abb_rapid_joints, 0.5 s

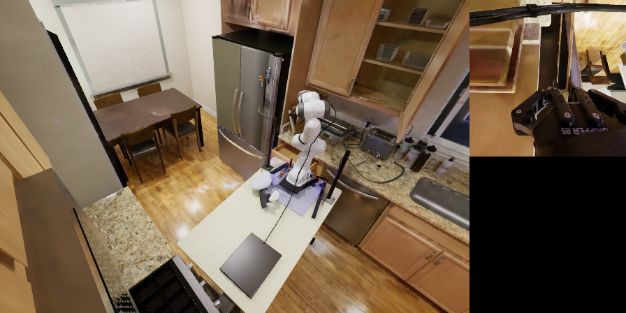R joints 15 -27 19 -151 74 137 -101, 357 352 323, 11 74 -67, -99 15 0, 26. Camera -1413 -451 1382, 58 49 -65, 65 -76 0
MoveAbsJ [14.8,-27.4,18.7,-150.9,74.0,136.9,-101.4], vmax, fine, tool0;
g_MoveTo 25.6;

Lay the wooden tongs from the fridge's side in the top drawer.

MoveAbsJ [5.7,-14.0,37.5,-149.9,35.2,141.3,-72.9], vmax, fine, tool0;
g_MoveTo 0.4;
